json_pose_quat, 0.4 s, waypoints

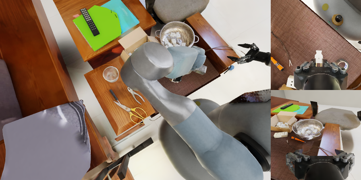R 302 -326 185, 79 22 -57, 27 -96 0, 104. L 343 15 73, 2 3 -100, -63 78 1, 21. Camera 214 375 959, 21 -12 -97, -51 -86 0
{"right": {"position": [0.302, -0.326, 0.185], "rotation": [0.064, -0.878, -0.119, -0.459], "gripper": 0.104}, "left": {"position": [0.343, 0.015, 0.073], "rotation": [0.014, -0.331, 0.943, 0.009], "gripper": 0.021}}

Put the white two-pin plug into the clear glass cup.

{"left": {"position": [0.382, 0.074, 0.137], "rotation": [0.011, -0.301, 0.954, 0.005], "gripper": 0.000}}
